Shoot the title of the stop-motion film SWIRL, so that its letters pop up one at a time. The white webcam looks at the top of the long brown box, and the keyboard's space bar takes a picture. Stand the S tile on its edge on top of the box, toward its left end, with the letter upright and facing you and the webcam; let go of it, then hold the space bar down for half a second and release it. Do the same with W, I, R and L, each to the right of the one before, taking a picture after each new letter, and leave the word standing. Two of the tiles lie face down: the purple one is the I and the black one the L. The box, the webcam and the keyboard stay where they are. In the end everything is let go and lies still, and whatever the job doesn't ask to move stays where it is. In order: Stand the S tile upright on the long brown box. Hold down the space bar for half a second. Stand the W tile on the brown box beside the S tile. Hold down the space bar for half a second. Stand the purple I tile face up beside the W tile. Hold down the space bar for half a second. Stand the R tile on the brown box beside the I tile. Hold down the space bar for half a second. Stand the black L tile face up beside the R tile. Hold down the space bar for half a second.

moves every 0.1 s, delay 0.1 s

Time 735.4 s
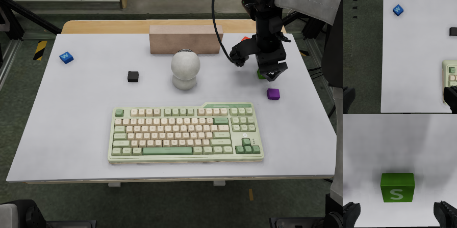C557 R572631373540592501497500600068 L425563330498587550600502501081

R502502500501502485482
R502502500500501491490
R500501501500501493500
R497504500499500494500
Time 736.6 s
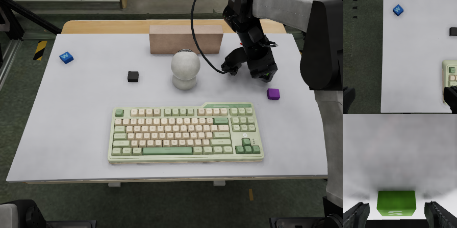C557 R571634374552585501497501600051 L425563330498587550600502501081

R499499498
hold
hold
hold
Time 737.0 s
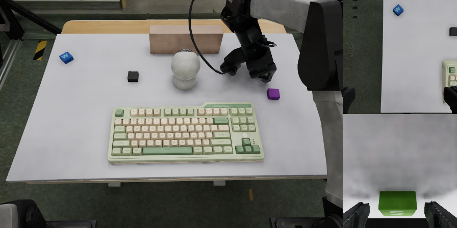C557 R570634373554584500497501600051 L425563330498587550600502501081

hold
hold
R500500500500500501471
R500500501500500500471
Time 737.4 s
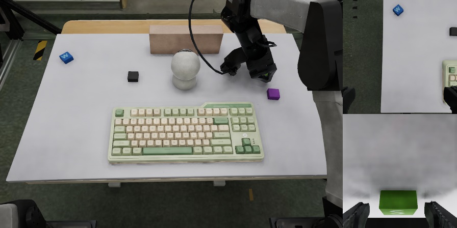C557 R570634373554584500497501600037 L425563330498587550600502501081

R500501500500500500485
R500501500500500501492
R500501500500500501492
R500501500500500500493
R500490500
R500479499500501501490
R498478497499505505490
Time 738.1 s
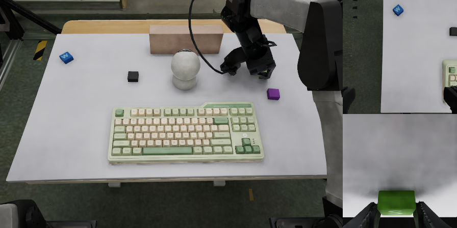C557 R570633373554584500497501600029 L425563330498587550600502501081

R496481493498509509490
R493485490497514514490
R492489489497518517490
R490490491498521520490
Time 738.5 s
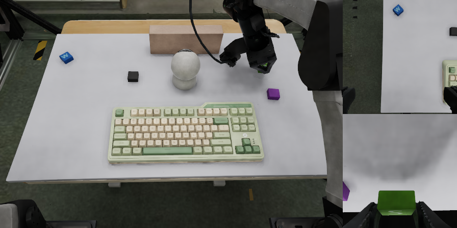C557 R568626373545589497506500600029 L425563330498587550600502501081

R488492492499522521490
R483493494500522522490
R479492497502521522490
R476491502504521522490
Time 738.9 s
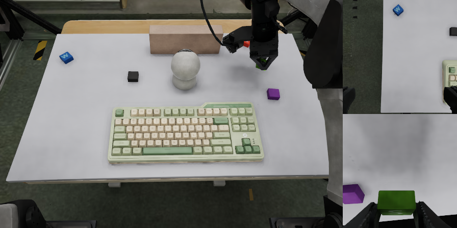C557 R565623373526596492526502597029 L425563330498587550600502501081

R474489505506522522490
R473484510509522522490
R472480514513522522490
R470474518516522522490
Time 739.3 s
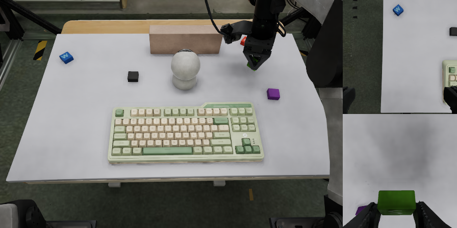C557 R559624374508599491544505590029 L425563330498587550600502501081

R468469520518522522490
R466466524520523522490
R464467525520522521490
R462468526520522521490
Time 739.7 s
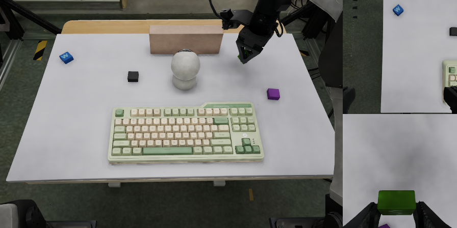C557 R552619377491600503561503579029 L425563330498587550600502501081

R458467527521522520490
R454464527523521520490
R453461528524521520490
R453458530525522520490
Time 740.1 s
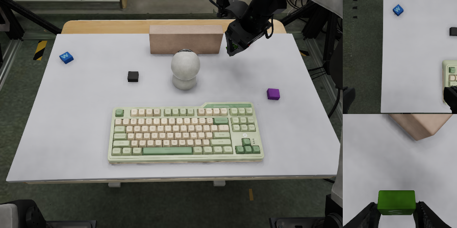C557 R542615380482596519576501565029 L425563330498587550600502501081

R453456532525523519490
R453456532526524518490
R454456532526524516490
R456457531526525513490
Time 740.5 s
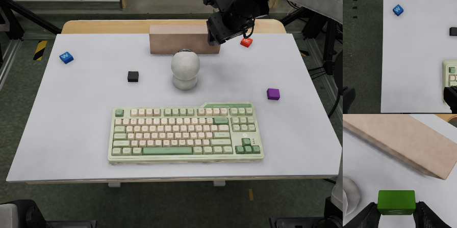C557 R528611385476589538587502550029 L425563330498587550600502501081

R458456531527526512490
R459458530527526510490
R459461529526525510490
R471467527521520509490
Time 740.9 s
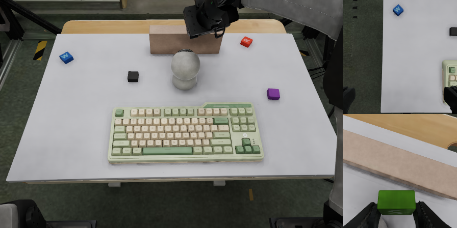C557 R514605388483580558595498531029 L425563330498587550600502501081

R470472529521519508490
R468476529521519507490
R471476527519517507490
R467477524520515508490
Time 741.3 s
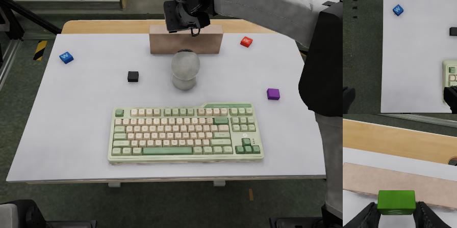C557 R504603393491571570598496517029 L425563330498587550600502501081

R469477522520514508490
R472476524521513509490
R478478520518511508490
R485483515514508507490
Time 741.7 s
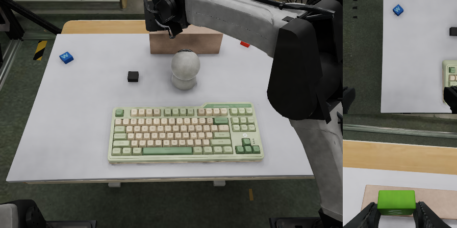C557 R495604396496563578600496508029 L425563330498587550600502501081

R489485512512506506490
R490487510510504506490
R489489509509503506490
R488491507509502506490
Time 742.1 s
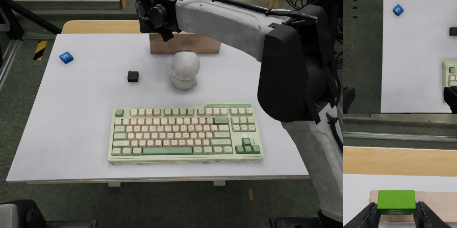C557 R494605396499560580600496505029 L425563330498587550600502501081

R488491507508502505490
R488492507508502505490
R489495506507502505490
R491492507507502505490
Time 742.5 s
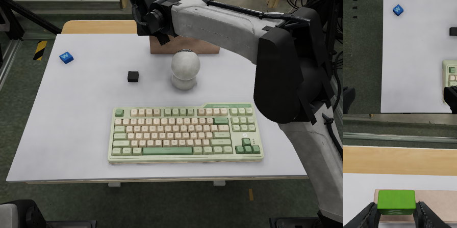C557 R492607396499560580600495505029 L425563330498587550600502501081

R492487507508501506490
R493485508508502506490
R494485508507502506490
R495487507507501505490
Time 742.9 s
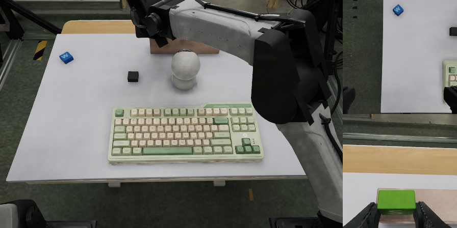C557 R491607396499559581600496504029 L425563330498587550600502501081

R494487507507501505490
R495488506506501504490
R496491504504501503490
R498494502502501502490
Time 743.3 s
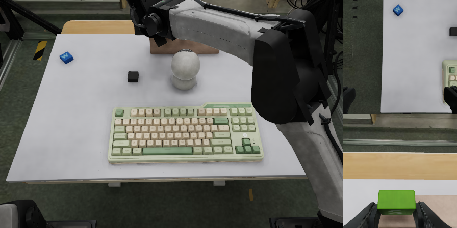C557 R490605397498555583600498503029 L425563330498587550600502501081

R499496501
R499497501
R499498501
R499498501
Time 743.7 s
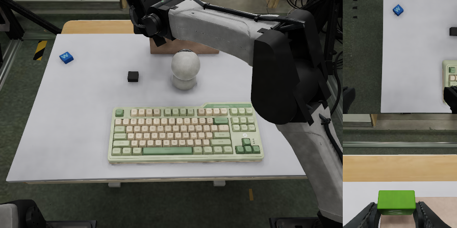C557 R490605397498554584600499503029 L425563330498587550600502501081

R499498501
hold
hold
R501503499
R501503499
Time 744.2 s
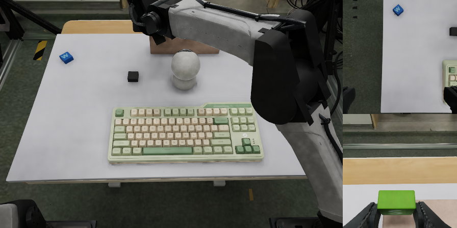C557 R490604398498554584600500503029 L425563330498587550600502501081

R501503499
R501503499
R500510497
R500517496
R500518496499499499490
R500519497
R499514500501499501490
R498512501
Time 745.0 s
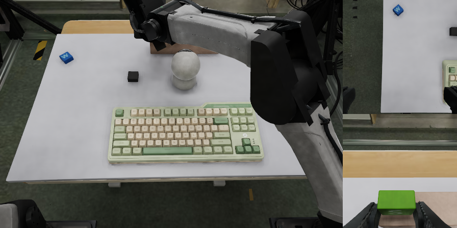C557 R490608397498555583600499503029 L425563330498587550600502501081

R498511501
R498511501
R499512500
R500514499
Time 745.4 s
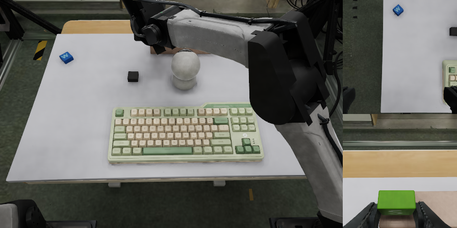C557 R490610397498554584600500503029 L425563330498587550600502501081

R501514498
R500510499
R500507499
R499505499
